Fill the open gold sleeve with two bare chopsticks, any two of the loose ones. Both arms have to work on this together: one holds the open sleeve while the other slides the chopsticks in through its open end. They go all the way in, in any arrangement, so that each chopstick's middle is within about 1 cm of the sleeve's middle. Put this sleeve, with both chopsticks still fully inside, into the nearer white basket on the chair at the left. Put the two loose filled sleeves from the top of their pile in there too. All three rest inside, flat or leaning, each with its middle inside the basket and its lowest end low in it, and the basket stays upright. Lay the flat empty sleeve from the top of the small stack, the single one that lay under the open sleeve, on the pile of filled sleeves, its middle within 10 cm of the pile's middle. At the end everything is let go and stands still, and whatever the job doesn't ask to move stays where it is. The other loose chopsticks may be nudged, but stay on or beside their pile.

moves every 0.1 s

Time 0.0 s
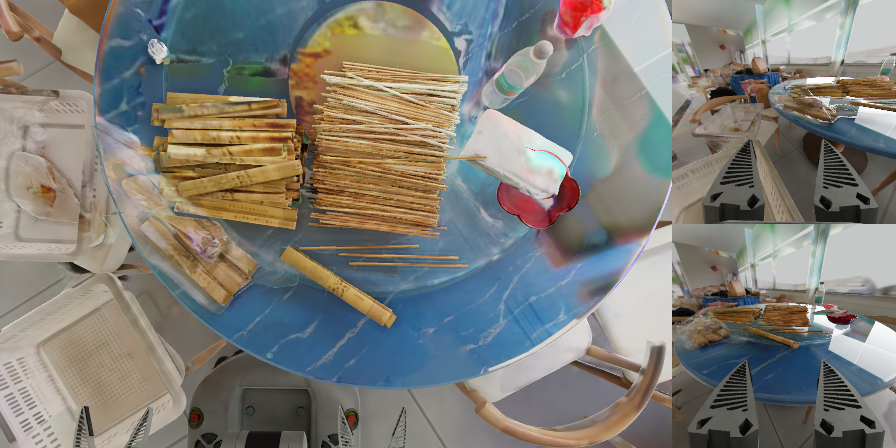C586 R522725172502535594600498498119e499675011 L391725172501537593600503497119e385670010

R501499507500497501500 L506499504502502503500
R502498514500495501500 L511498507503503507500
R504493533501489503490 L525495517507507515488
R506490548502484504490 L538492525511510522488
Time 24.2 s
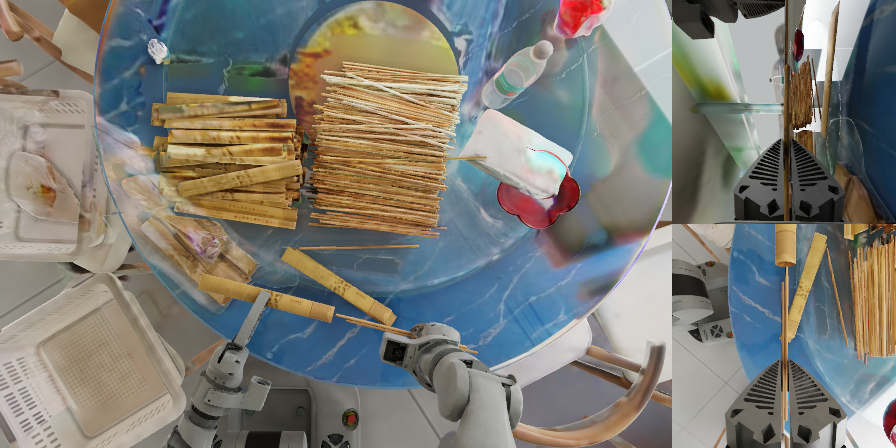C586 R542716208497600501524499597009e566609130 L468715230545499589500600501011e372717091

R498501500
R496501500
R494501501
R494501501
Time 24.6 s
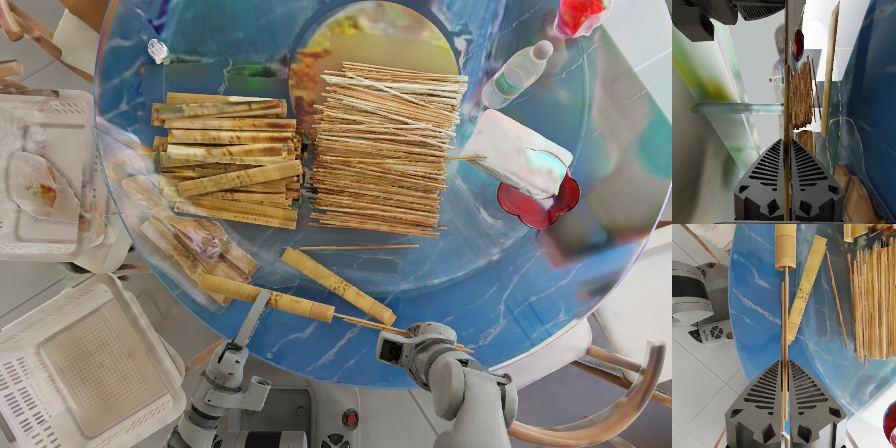C586 R541716209497600501524499597009e565609131 L468715230545499589500600501011e372717091

R494501501
R493501501
R491501502
R490501502
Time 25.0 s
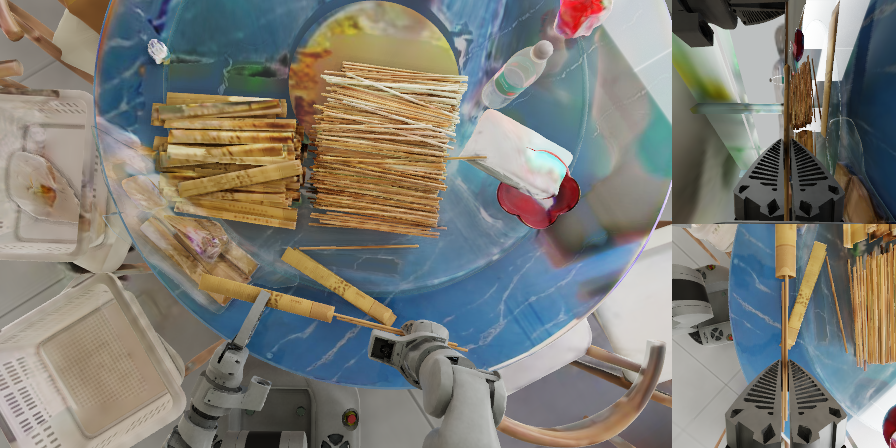C586 R537716210497600501524499597009e564608133 L468715230545499589500600501011e372717091

R490501502
R490501502
R491501503
R491501503
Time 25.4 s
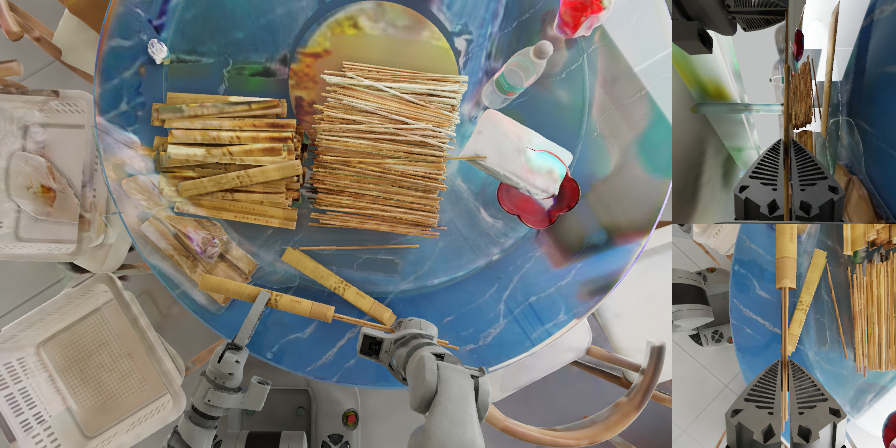C586 R533716211497600501524499597009e562608135 L468715230545499589500600501011e372717091

R495501501
hold
hold
hold
R495501501
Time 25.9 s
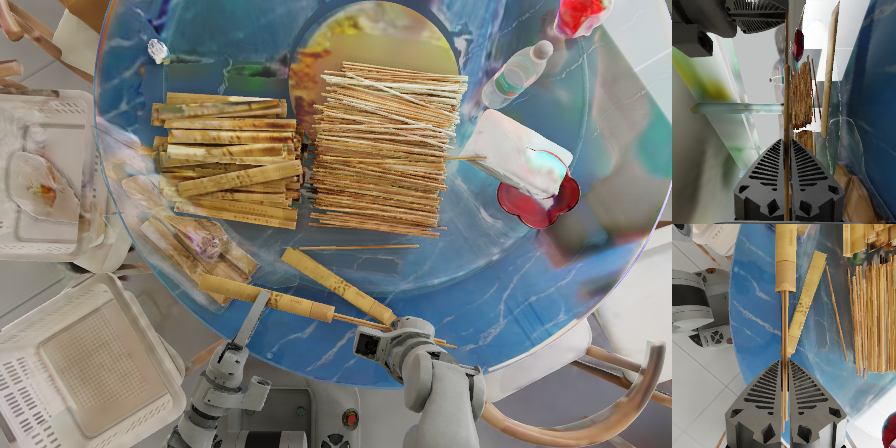C586 R532716211497600501524499597009e561608136 L468715230545499589500600501011e372717091

R489501503
R480500505
R474500507
R472501508
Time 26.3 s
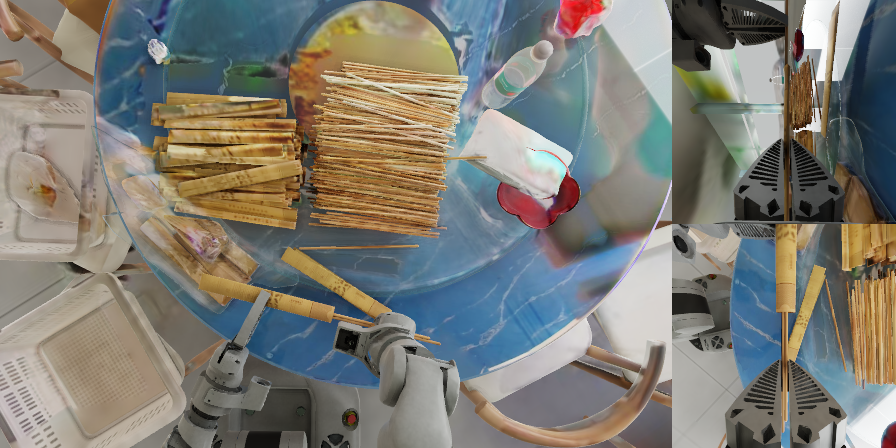C586 R522716213496600501524499597009e557608140 L468715230545499589500600501011e372717091

R472502508
R473502507
R474502506
R478502506
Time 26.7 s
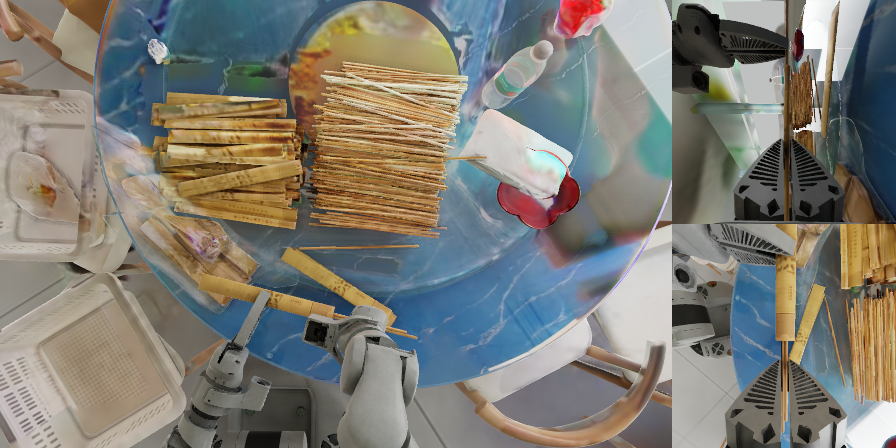C586 R512716216497600501524499597009e550608146 L468715230545499589500600501011e372717091

R482502505e491507510
R486501504e493507508
R491502502
R495501501500501500518
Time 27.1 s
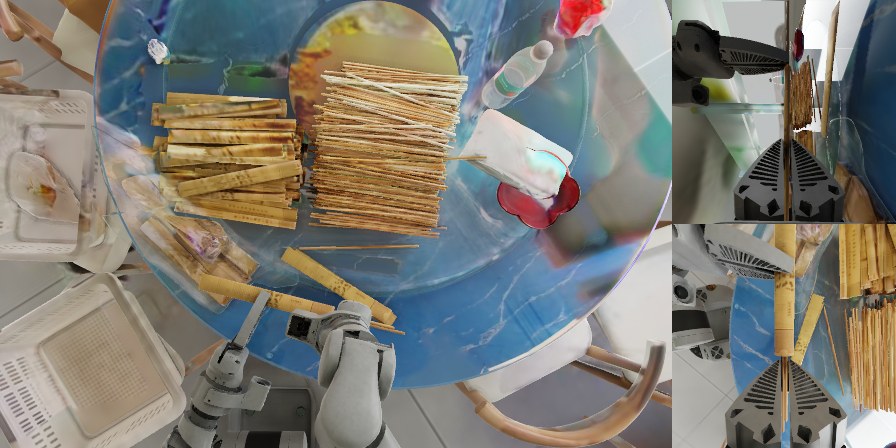C586 R506716218497600502525499597013e546610149 L468715230545499589500600501011e372717091

R498501499500501501518
R500500500500500500512
hold
R507500498
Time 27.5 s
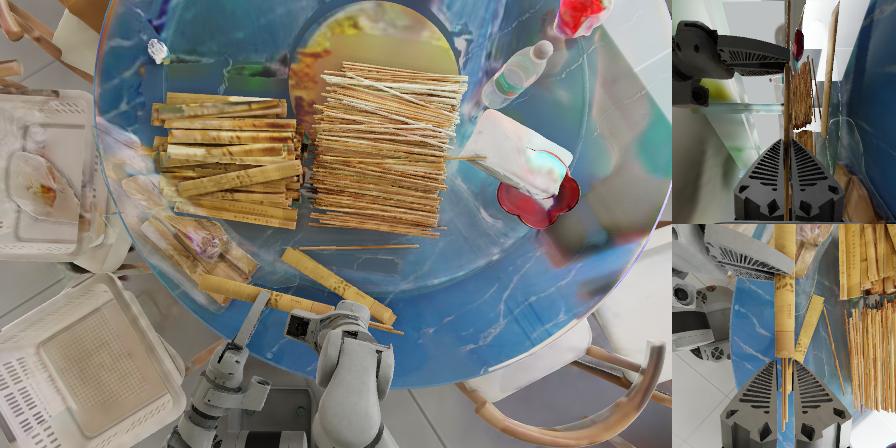C586 R506716218497600502525499597026e547610149 L468715230545499589500600501011e372717091

R514501496
R529500493
R539499491
R542499491
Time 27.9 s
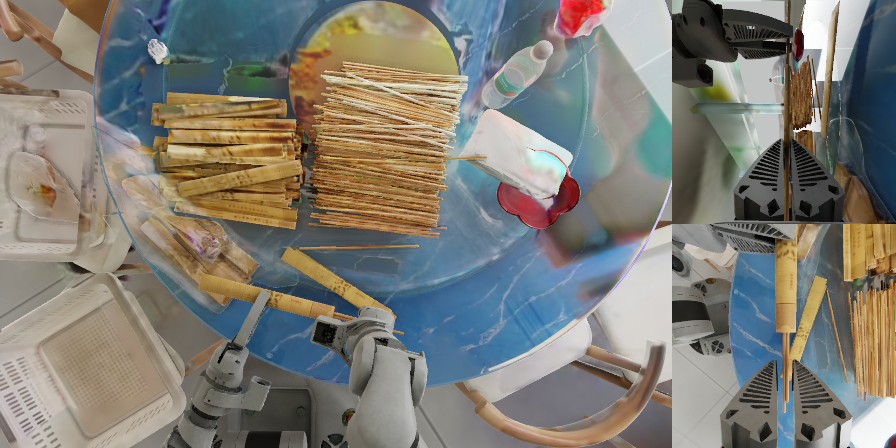C586 R518718214497600501525500597026e554610144 L468715230545499589500600501011e372717091

R542498491
R542498490
R542498490e526507475
R540498491e524508476
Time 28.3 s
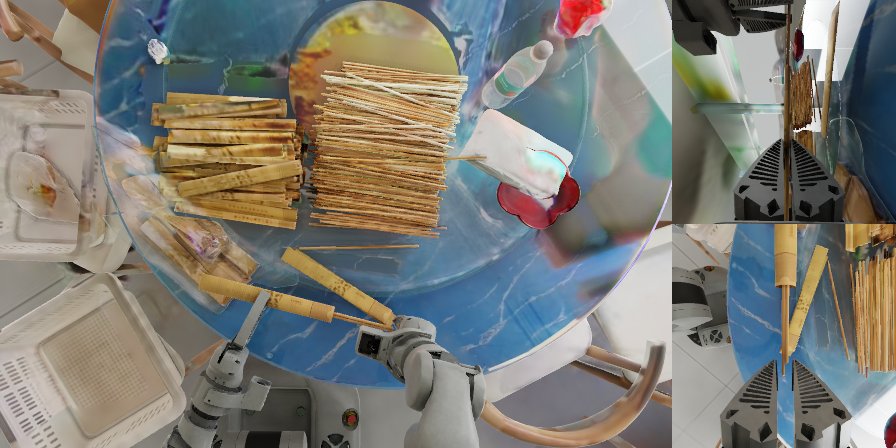C586 R535718210497600501525499597026e564612135 L468715230545499589500600501011e372717091

R537500490
R525501494500500501495
R515503497500500501495
R505506500501500500492
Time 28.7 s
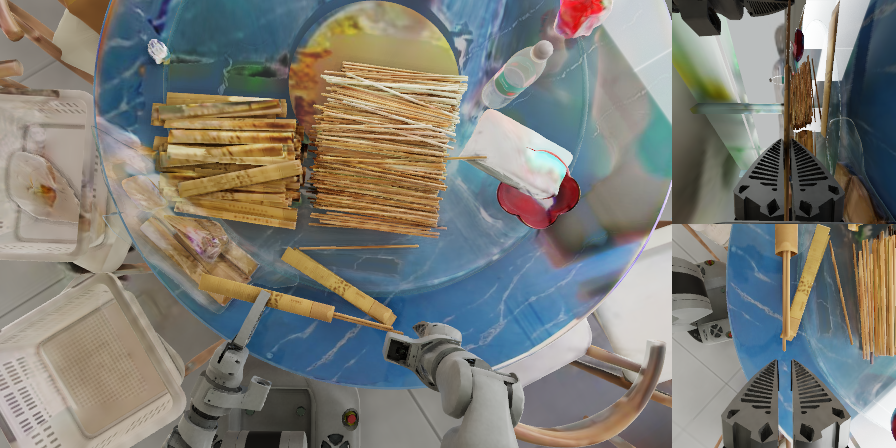C586 R544720207496600501525500597021e568614130 L468715230545499589500600501011e372717091

R498507502501500500492
R489504503500500500492
R483502504499500500493e490494511
R481500505500500500494e489493512
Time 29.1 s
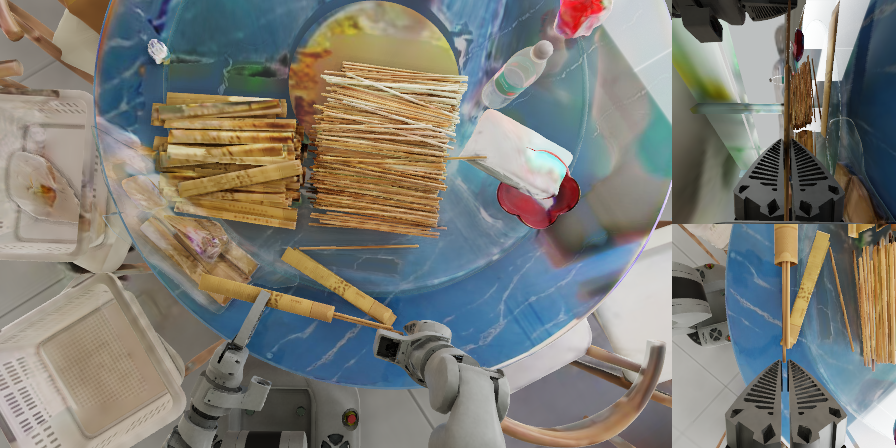C586 R539721209496600501525500597008e567613132 L468715230545499589500600501011e372717091

R482500506500500499495
R479500506500500499495
R478501506500500499495
R478501506500500500495
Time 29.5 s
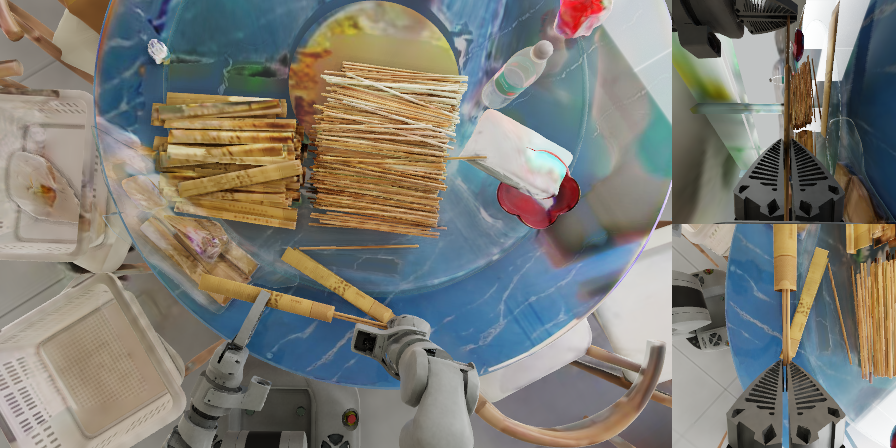C586 R530721211496600502525499597005e562612137 L468715230545499589500600501011e372717091

R478501506500500500495
R478501506500500499506
R478501506
R477501506
